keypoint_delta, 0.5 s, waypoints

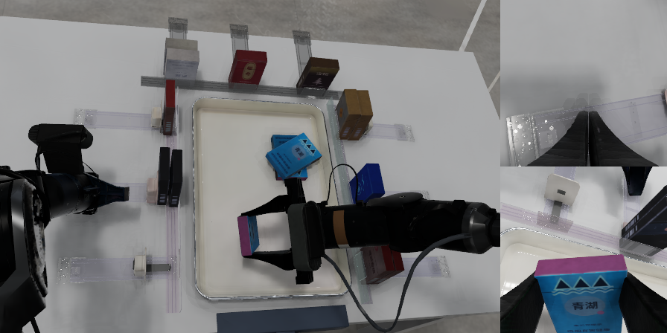R 138 625 225, -79 61 7, -18 -35 92, 51. L -95 702 311, 27 84 48, 96 -27 -8, 0. Camera 719, 19 87 46, 98 -21 0

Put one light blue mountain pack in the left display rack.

R504486498473444462489498464 L501506494498503493498503493
